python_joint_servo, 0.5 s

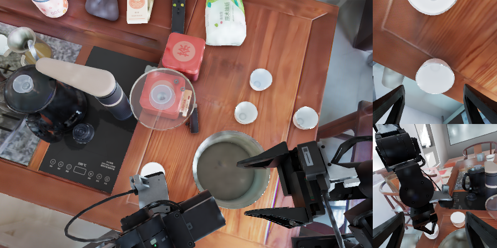R joints 25 60 17 42 -65 15, 164 -64 230, -1 100 0, 96 1 -27, 73. L joints -66 87 58 -62 0 -80, 98 86 77, -1 1 -100, 23 -97 -2, 72. Camera 173 38 630, 24 -2 -97, -6 -100 1
right.servo_j([0.440, 1.041, 0.304, 0.729, -1.135, 0.263])
right.gripper.move(0.073)
left.servo_j([-1.159, 1.521, 1.005, -1.074, 0.001, -1.392])
left.gripper.move(0.072)

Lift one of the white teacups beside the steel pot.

right.gripper.move(0.072)
left.servo_j([-1.183, 1.544, 0.947, -0.985, -0.002, -1.417])
